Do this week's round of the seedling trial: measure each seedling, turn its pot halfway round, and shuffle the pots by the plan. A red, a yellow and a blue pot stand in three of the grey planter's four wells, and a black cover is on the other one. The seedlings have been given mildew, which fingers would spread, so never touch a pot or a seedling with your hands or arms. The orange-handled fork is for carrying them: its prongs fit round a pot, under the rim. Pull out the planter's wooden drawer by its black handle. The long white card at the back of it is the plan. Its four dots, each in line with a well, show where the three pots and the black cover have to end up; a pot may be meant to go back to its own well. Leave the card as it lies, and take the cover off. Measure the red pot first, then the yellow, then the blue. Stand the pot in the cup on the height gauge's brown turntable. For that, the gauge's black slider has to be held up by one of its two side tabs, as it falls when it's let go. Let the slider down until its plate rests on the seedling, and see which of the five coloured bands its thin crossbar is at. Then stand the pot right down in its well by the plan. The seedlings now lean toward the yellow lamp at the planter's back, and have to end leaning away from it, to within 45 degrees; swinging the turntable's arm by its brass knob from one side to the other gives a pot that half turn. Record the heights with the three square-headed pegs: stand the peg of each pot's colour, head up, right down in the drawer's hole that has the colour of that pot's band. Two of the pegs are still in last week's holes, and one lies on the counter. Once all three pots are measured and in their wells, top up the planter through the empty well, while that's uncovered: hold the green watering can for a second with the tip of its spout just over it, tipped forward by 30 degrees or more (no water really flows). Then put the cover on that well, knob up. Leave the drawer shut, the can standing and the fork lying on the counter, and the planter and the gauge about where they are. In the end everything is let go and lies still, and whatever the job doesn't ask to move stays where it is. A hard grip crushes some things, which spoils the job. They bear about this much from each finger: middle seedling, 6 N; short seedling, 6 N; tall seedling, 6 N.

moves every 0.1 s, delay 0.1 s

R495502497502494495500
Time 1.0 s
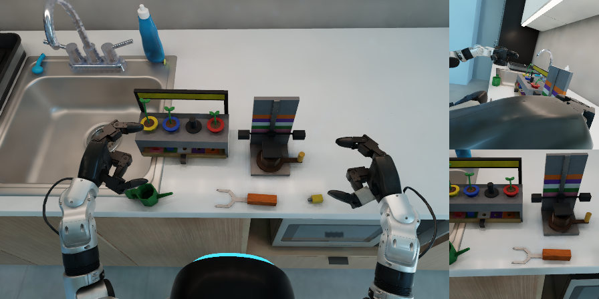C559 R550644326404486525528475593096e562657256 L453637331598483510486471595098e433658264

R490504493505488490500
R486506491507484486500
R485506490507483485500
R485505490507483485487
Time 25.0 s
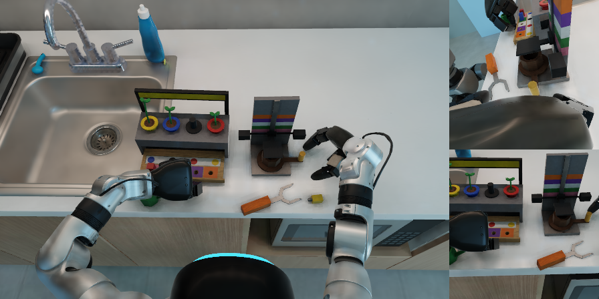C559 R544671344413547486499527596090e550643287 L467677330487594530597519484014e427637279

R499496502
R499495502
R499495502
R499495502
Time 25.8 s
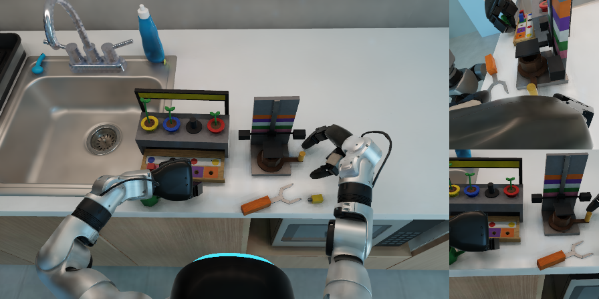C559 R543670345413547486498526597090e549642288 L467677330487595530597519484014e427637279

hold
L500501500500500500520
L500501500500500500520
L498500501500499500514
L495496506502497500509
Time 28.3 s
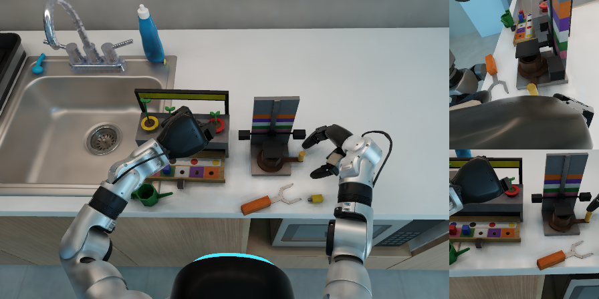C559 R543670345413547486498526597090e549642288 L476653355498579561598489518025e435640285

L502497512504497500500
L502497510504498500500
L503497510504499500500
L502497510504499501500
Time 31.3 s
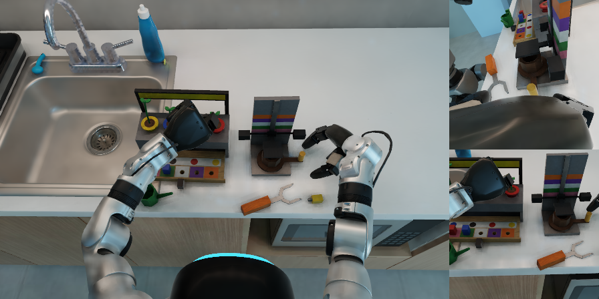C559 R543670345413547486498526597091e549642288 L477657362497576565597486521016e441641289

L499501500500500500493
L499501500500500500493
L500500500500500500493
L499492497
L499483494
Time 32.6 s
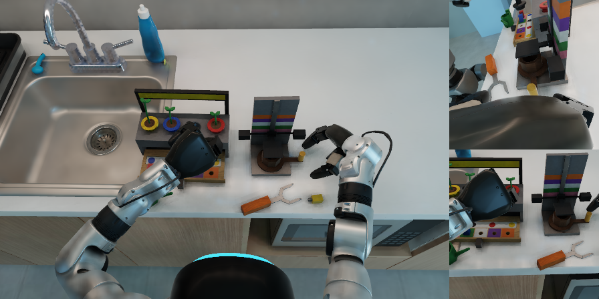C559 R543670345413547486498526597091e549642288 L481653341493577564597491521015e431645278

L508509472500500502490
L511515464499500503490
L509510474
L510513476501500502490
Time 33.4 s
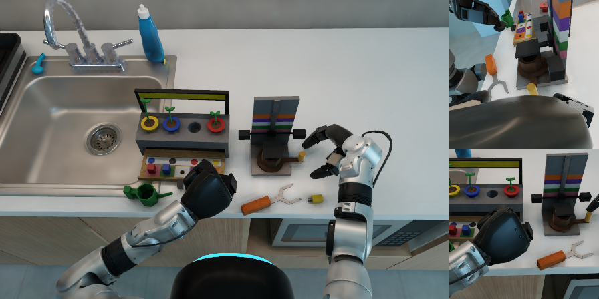C559 R543670345413547486498526597091e549642288 L487663324489577563598497521015e431652271

L505518498500500501490
L504521501
L502519501e503502502
L502516500499500502490e501499502
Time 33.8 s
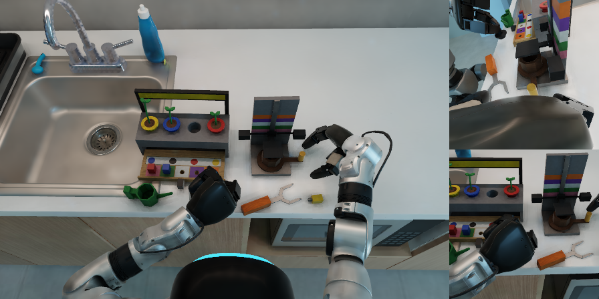C559 R543670345413547486498526597091e549642288 L488667324488576564598497522015e433654270

L501513499
L502512498
L501511498
L501511498
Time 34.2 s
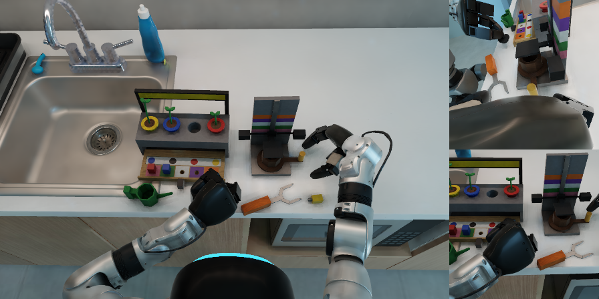C559 R543670345413547486498526597091e549642288 L489671325487576564598499521015e433654271

L500512497e499499501
L500509497e498496503
L500506496
L501505496
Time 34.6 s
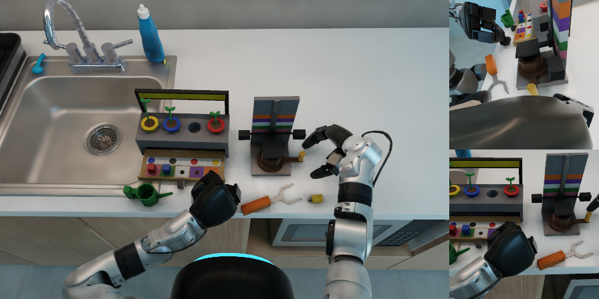C559 R543670345413547486498526597091e549642288 L489673325486575565598499521015e433654271

L501504497
L501503497
L501503497
L501502498
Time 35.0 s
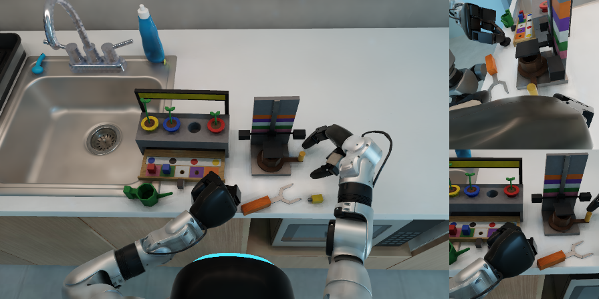C559 R543670345413547486498526597091e549642288 L489673325486576564598499521015e433653271

L501502498
L501501498
hold
hold
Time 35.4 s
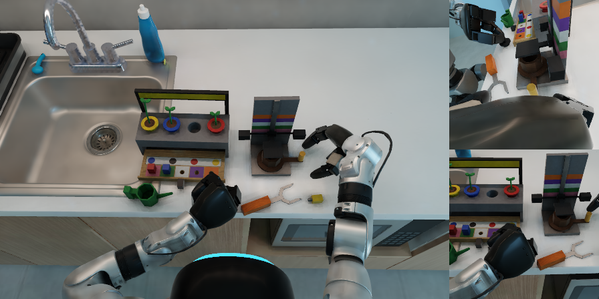C559 R543670345413547486498526597091e549642288 L489674324487576564598499521015e433654271

hold
hold
L500500500500500500519
L500500500500500500519
L500500500500500500516
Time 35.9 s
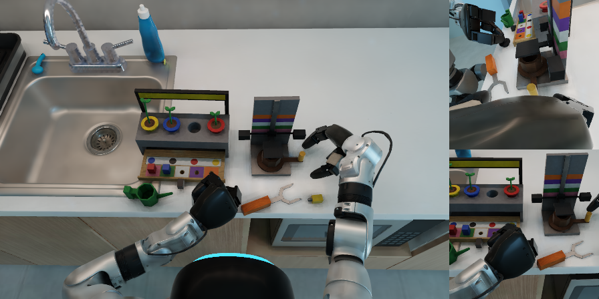C559 R543670345413547486498526597091e549642288 L489674324487576563598499521019e433654271

L500500500500500500510
L500500500500500500508
L500500500500500500506
L500500500500500500505
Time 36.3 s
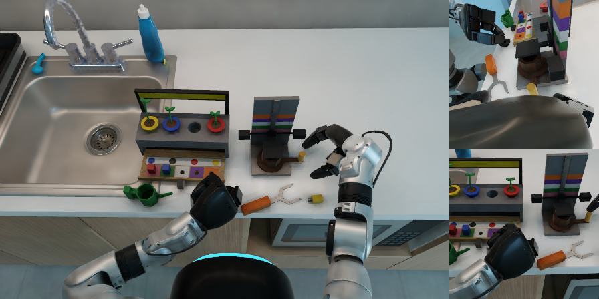C559 R543670345413547486498526597091e549642288 L489674324487576563598499521024e433653271

L500500500500500500505
L500500500500500500505
L500488500499500500505
L500476500498500500505
L507475498491499497505
L514482496484499494500
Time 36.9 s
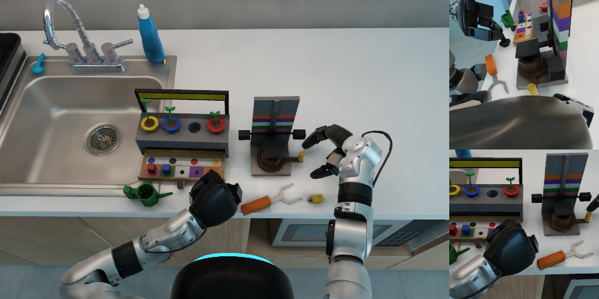C559 R543670345413547486498526597091e549642288 L489668324487578561598499522025e433652274

L518489494479498492500
L517492494478498493500
L517494495477498493540
L516495495477498493540
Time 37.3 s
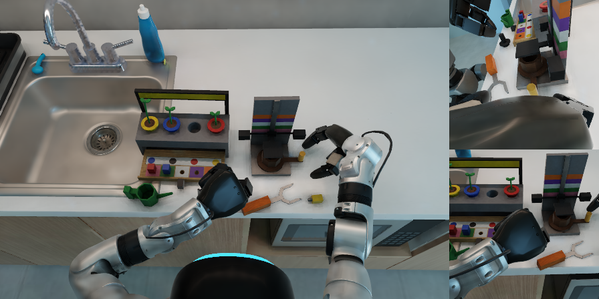C559 R543670345413547486498526597091e549642288 L496664321494592539597496524032e437651279

L515498496477497493540
L515500496478497493540
L516502497478497493534
L515503497478497493526
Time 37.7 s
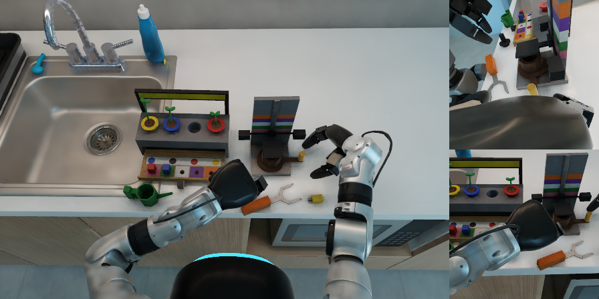C559 R543670345413547486498526597091e549642288 L504664318503599510596494527072e443651283

L515506497478497493517
L515508497478497493511
L515509498479497493508
L513509499482497494506
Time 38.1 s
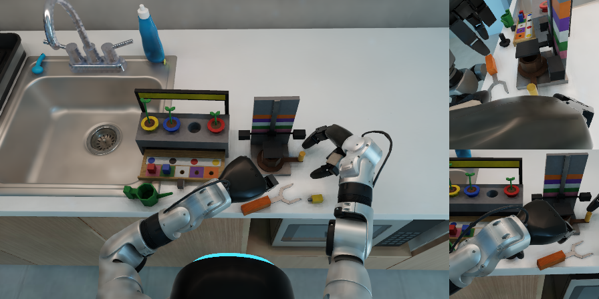C559 R543670345413547486498526597091e549642288 L509667316512598484595494531081e448653285

L510507500486497495505
L506503501491498497505
L505502502493498498505
L506502501493499498505
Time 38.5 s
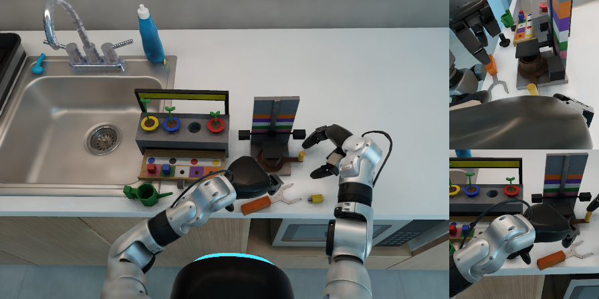C559 R543670345413547486498526597091e549642288 L512670315515595472594495534082e451654285

L507503501493499497500
L506503501493499497500
L507502500493499497500
L506501500494499498500
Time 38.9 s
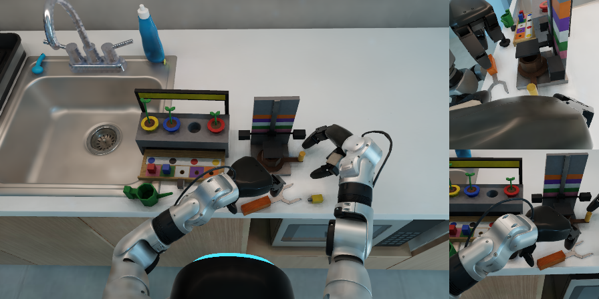C559 R543670345413547486498526597091e549642288 L513671315518592465593495535082e452654286

L503500501496499498500
L501499502
L501498502
L501498502
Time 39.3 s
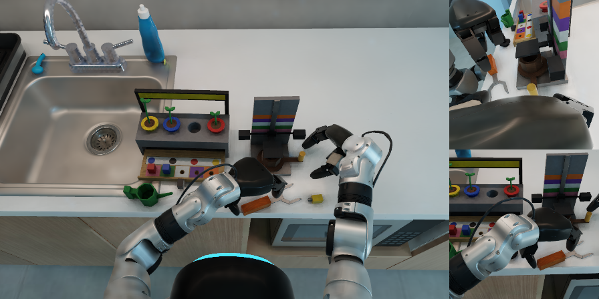C559 R543670345413547486498526597091e549642288 L514672315520590462593495536082e453654286

L501498502
L500498502
L500498502
hold
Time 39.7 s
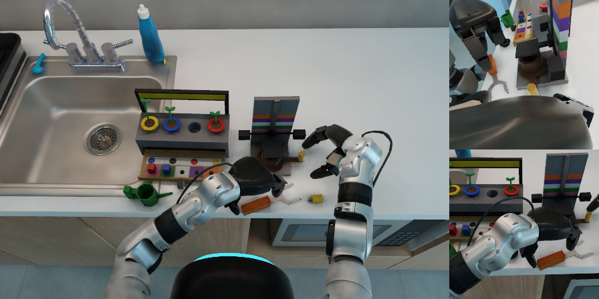C559 R543670345413547486498526597091e549642288 L514671315520590462593495536082e453654286

hold
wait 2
R494502500 L500506499501501501500
R488505500 L499512498
R483506500 L499516498
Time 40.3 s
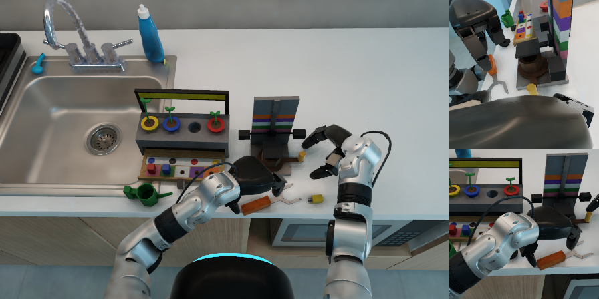C559 R541671344412546485498526597091e549643287 L515672315521590462593494536082e453654286

R483505500 L499517498
R490495501 L499513500
R496486501 L499511499
R499476500 L499507499
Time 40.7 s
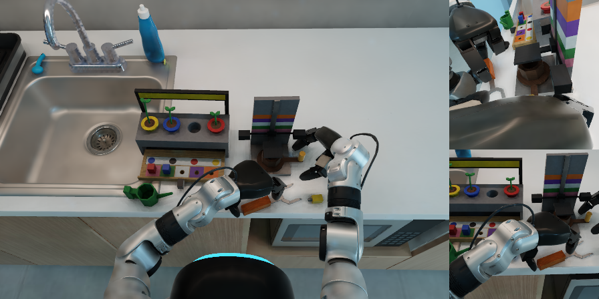C559 R537670344412546485498526597091e547645287 L514676315520590462593494536082e453655285

R500469501 L499505499
R500462501 L499504499500500502471
R500458501 L499503499500500502471
R500456500 L499503499500500501477
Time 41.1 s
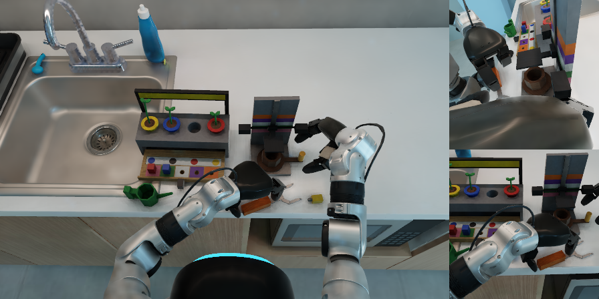C559 R537659344412546485497526597091e548641289 L514676315520590462593495536067e453655285

R500457500 L499503500500500501491
R499460500 L499502500500500501491
R499463500 L499502500500500501491
R499478499 L496492497500498501490
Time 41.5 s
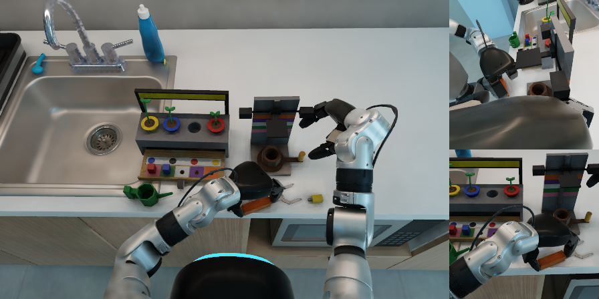C559 R537644345413547486498525597091e548635291 L514677315519591462593495535067e453655284

R500491499 L492482494500496501490
L485471489500492500490
L480465489500489498490
L480468490501488498490
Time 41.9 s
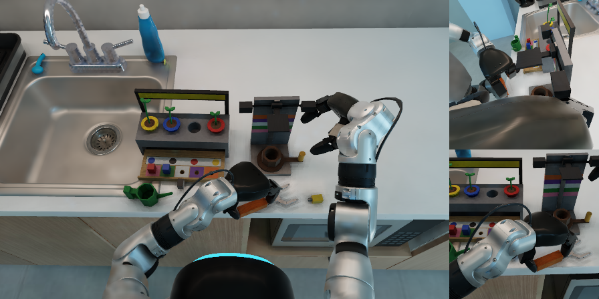C559 R537642344413546485497526597091e549632292 L510670312520591463591497542067e450655283

L477471497501486498490
L471474503501483499490
L475480506500485499490
L474481508501485499490
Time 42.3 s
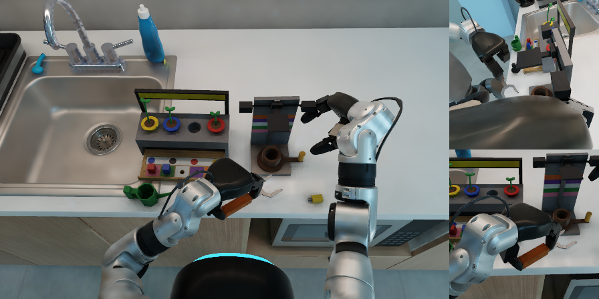C559 R537642344413547485498526597091e549632292 L501662312526591467582497557067e446655282

L471481511501483499490
L474484510501485499490
L474485512501485499490
L470485515500483500490
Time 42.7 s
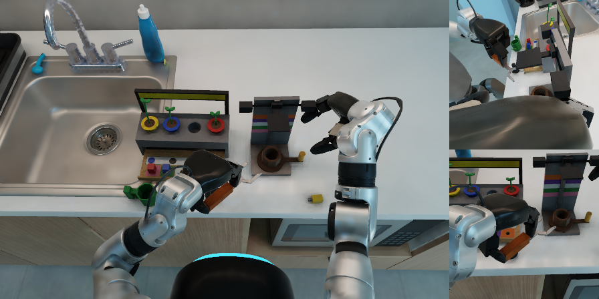C559 R537642344413547485498526597091e549632292 L493657315531591472572497570067e442653282

L473487514501485500490
L476490517501487499490
L478494519501488499490
L478496520500488500490
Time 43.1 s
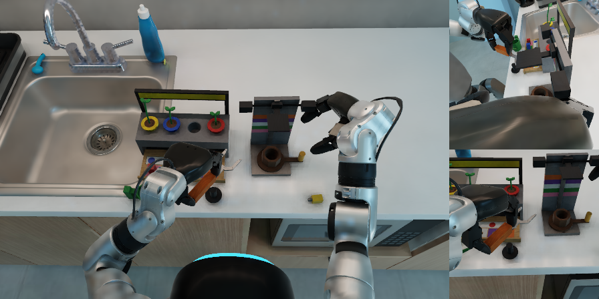C559 R537642344413547485498526597091e549632292 L483654321535591478558497581067e439651282

L483497515500491499490
L488499514500493499490
L491501514501495499490
L493503512500496500490
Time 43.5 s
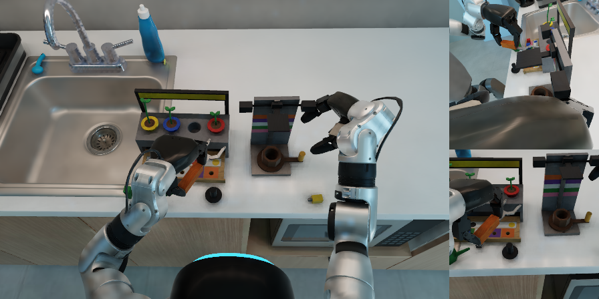C559 R537641344413547485498526597091e549632292 L478655326538591481550498587067e438650281

L495501510
L496501509501498499490
L497500509
L497500509501498499490
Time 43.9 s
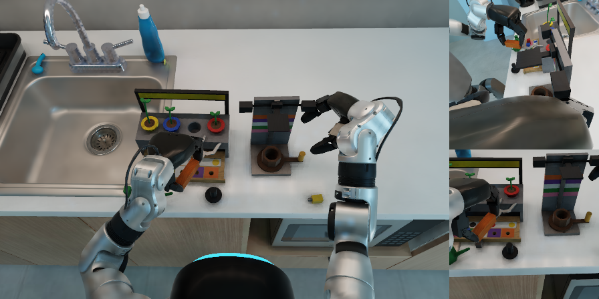C559 R537641344413547485498526597091e549632292 L477656329538591482547497588067e438650282

L496500508
L498499505
L499497503
L500496502
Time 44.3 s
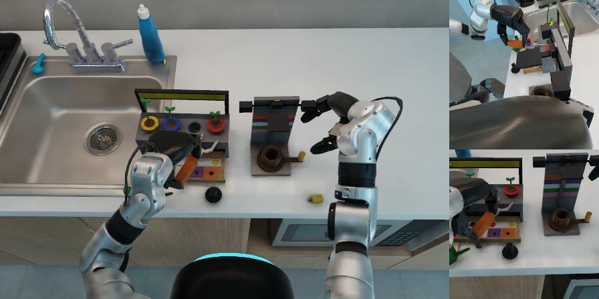C559 R537641344413547485498526597091e549632292 L476657330538591482546498589067e438650282

L500496502
L500496502
L500496502
L500497501
hold
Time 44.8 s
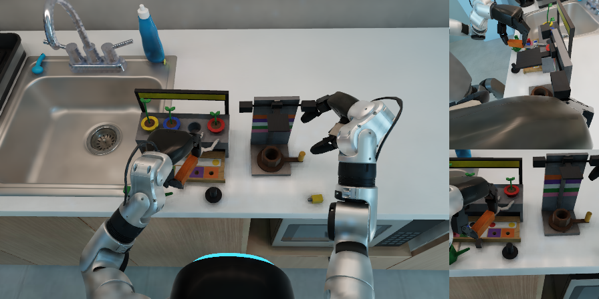C559 R537641344413547486498526597091e549632292 L476656331539590482547497588067e438650282

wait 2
L501502502
L503505505
L504506508
L506506509
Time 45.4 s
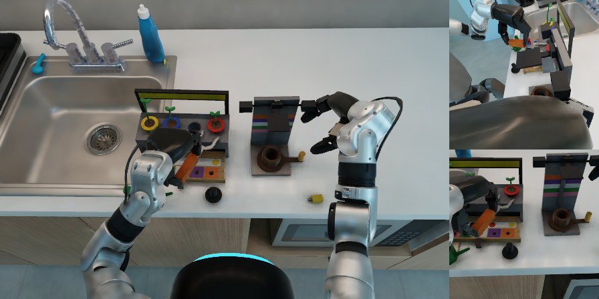C559 R537641344413547486498526597091e549632292 L477657333539590483546496589067e439649283

L506504511
L507503511
L507502512
L507502512
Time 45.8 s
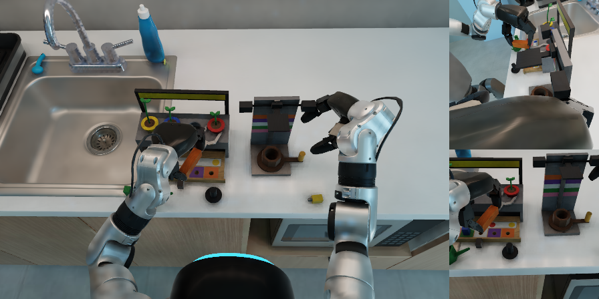C559 R537641344413547486498526597091e549632292 L479657336539590483546496589067e442649285

L508502513
L509503514
L506503509
L503503503
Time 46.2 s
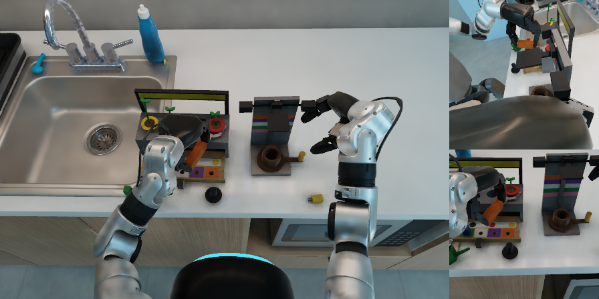C559 R537641344413547486498526597091e549632292 L482657341539590483546497589067e444647288

L501492500
L500481499
L500474499
L500473499
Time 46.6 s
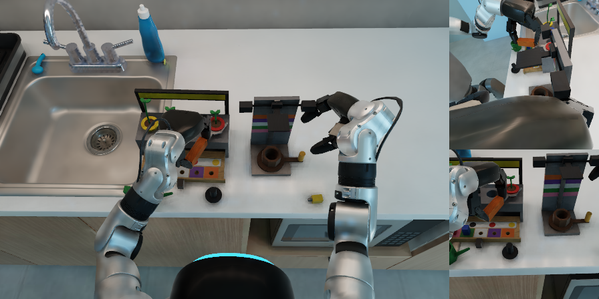C559 R537641344413547486498526597091e549632292 L481651341538591483547497588067e445644290

L511479488500506499490
L521485478499511500490
L520491479499511500490
L524496479499513500490
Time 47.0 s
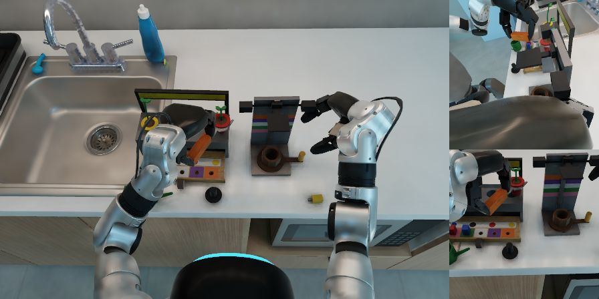C559 R537641344413547486498526597091e549632292 L486646336536591479555497584067e446642291

L528500477500516500490
L527500480500515500490
L526508488500515501490
L525514496499514501490
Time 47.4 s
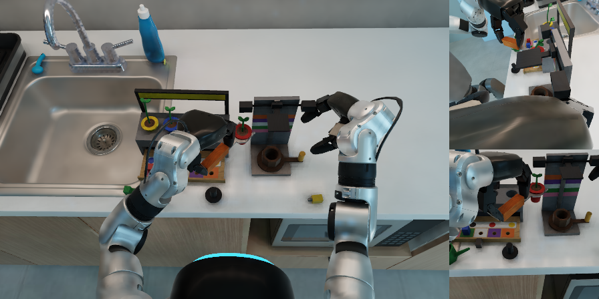C559 R537641344413547486498526597091e549632292 L494646330534590474567497574067e448643292

L525517500500514500490
L518513501500510500490
L514511502500508500490
L512511502499506501490
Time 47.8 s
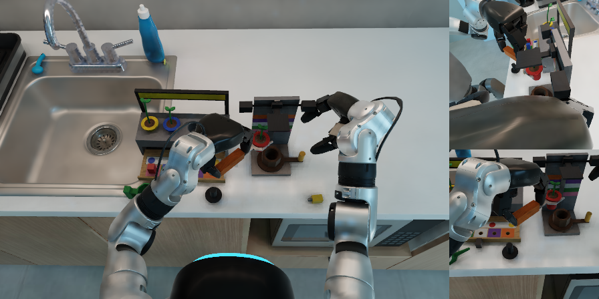C559 R537641344413547486498526597091e549632292 L501650330530590470576496565067e451644292

L511510502499506501490
L510508502500505500490
L508506501500505500490
L508506501500505500490
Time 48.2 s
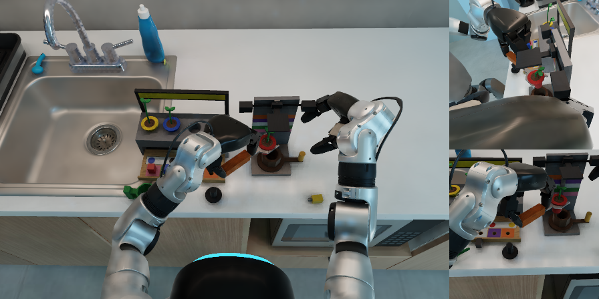C559 R537641344413547486498526597091e549632292 L504654331528590468580497560067e453644293

L508506501500505500490
L509506501500505500490
L507503500500503500490
L505501499
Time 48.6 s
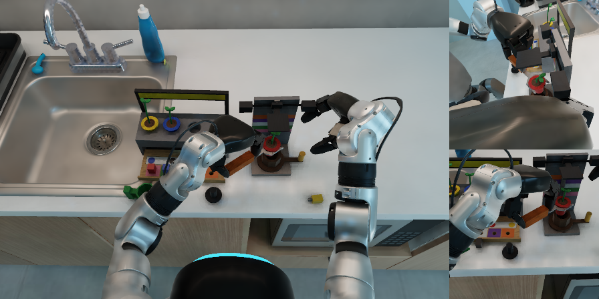C559 R537641344413547486498526597091e549632292 L506655332527591467582497557067e454644293

L503500499
L503500499
L503500499
L502499499
hold
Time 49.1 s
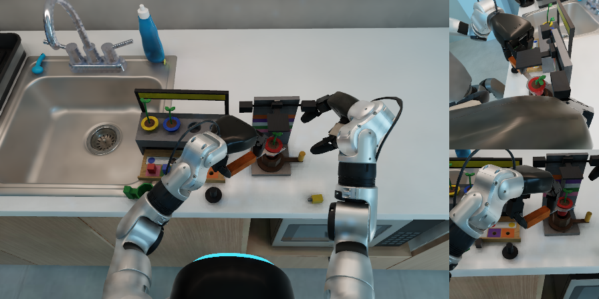C559 R537641344413547486498526597091e549632292 L506655332526591467582497557067e455644293

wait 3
L500505500
L499509501
L499514501
L499516500
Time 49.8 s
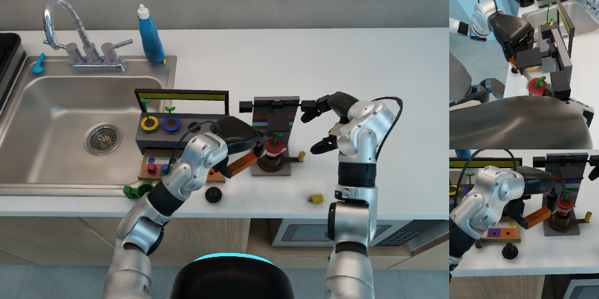C559 R537641344413547486498526597091e549632292 L507657332527590467582496557067e455645293

L499514500
L499512500
L499511501
L499511501
